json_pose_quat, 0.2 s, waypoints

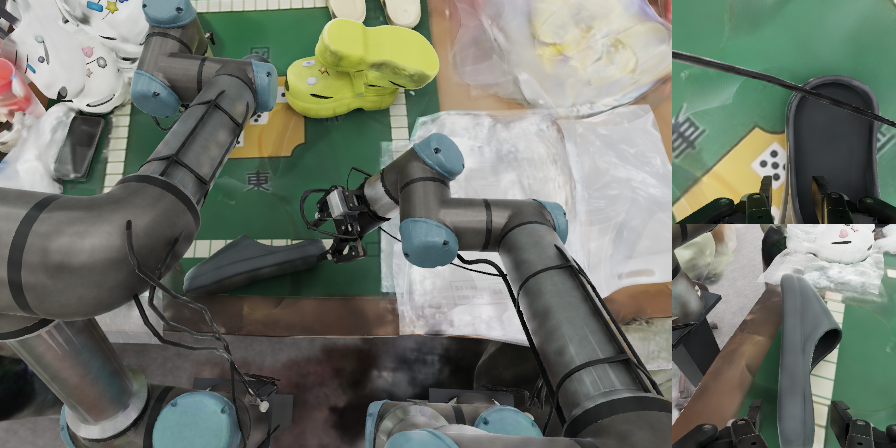R 334 72 118, -22 62 -75, 94 33 1, 59. L 622 309 87, 0 0 -100, 63 78 0, 37. Camera 74 6 975, 33 4 -94, 5 -100 -2
{"right": {"position": [0.334, 0.072, 0.118], "rotation": [0.287, -0.539, -0.765, -0.206], "gripper": 0.059}, "left": {"position": [0.622, 0.309, 0.087], "rotation": [0.001, 0.334, 0.942, 0.001], "gripper": 0.037}}

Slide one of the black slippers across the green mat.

{"right": {"position": [0.334, 0.074, 0.116], "rotation": [0.289, -0.539, -0.764, -0.206], "gripper": 0.060}, "left": {"position": [0.622, 0.310, 0.071], "rotation": [0.001, 0.335, 0.942, 0.001], "gripper": 0.036}}
